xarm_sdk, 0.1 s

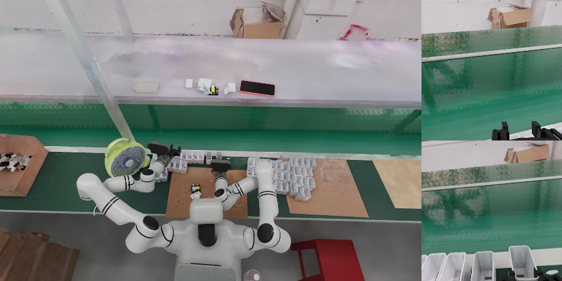R 442 -45 63, 86 4 -51, 1 -100 -6, 30. L 471 197 132, 82 -17 -55, -21 -98 0, 39. Camera -159 -4 1146, 56 1 -83, 3 -100 1
right.set_servo_cartesian([442.1, -45.4, 63.2, -173.7, -58.8, -4.8])
right.set_gripper_position(410)
left.set_servo_cartesian([470.7, 196.8, 131.7, 180.0, -56.5, -11.9])
left.set_gripper_position(534)

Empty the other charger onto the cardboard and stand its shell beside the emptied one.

right.set_servo_cartesian([442.0, -39.0, 61.5, -179.6, -60.1, -0.1])
right.set_gripper_position(0)
left.set_servo_cartesian([470.6, 196.9, 131.6, 180.0, -56.5, -11.9])
left.set_gripper_position(531)
